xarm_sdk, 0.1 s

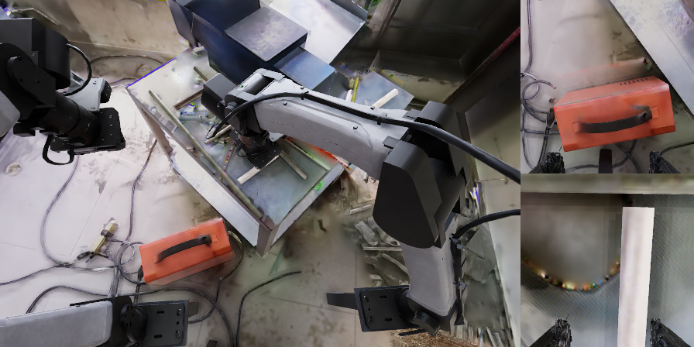R 348 15 60, 21 -11 -97, -79 -61 -10, 37. L 327 309 160, 28 3 -96, 9 -100 0, 39. Camera 48 44 591, 42 -5 -91, -6 -100 3
right.set_servo_cartesian([348.0, 14.8, 59.5, -174.1, -12.6, -53.6])
right.set_gripper_position(335)
left.set_servo_cartesian([327.4, 309.5, 159.7, -179.9, -16.3, 5.0])
left.set_gripper_position(352)

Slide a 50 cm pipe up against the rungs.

right.set_servo_cartesian([357.9, 45.4, 123.1, -166.3, -16.3, -37.7])
right.set_gripper_position(256)
left.set_servo_cartesian([327.1, 309.4, 159.6, -179.9, -16.3, 5.0])
left.set_gripper_position(357)
